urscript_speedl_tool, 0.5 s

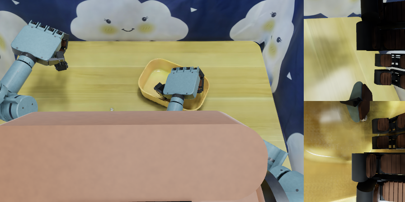R 130 829 466, 32 95 -2, -60 18 -78, 20, tips -72 -79 103, -72 -107 109, -50 -119 108, -14 -82 62, 5 -92 52. L -292 679 497, -15 99 2, -10 -4 99, 21, tips -72 82 101, -70 109 105, -48 122 106, -12 82 60, 8 91 52. Camera 846, 1 90 44, 100 -1 0

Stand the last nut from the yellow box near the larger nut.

speedl(in_tool([0.001, 0.000, 0.013, 0.00, 0.00, 0.00]), a=5) # right
rq_move(216) # right
set_thumb([0.000, 0.000, 0.000]) # right
set_index([0.000, 0.000, 0.000]) # right
set_middle([0.000, 0.000, 0.000]) # right
set_ring([0.000, 0.000, 0.000]) # right
set_little([0.000, 0.000, 0.000]) # right
speedl(in_tool([0.000, 0.000, 0.000, 0.00, 0.00, 0.00]), a=5) # left
rq_move(218) # left
set_thumb([0.000, 0.000, 0.000]) # left
set_index([0.000, 0.000, 0.000]) # left
set_middle([0.000, 0.000, 0.000]) # left
set_ring([0.000, 0.000, 0.000]) # left
set_little([0.000, 0.000, 0.000]) # left
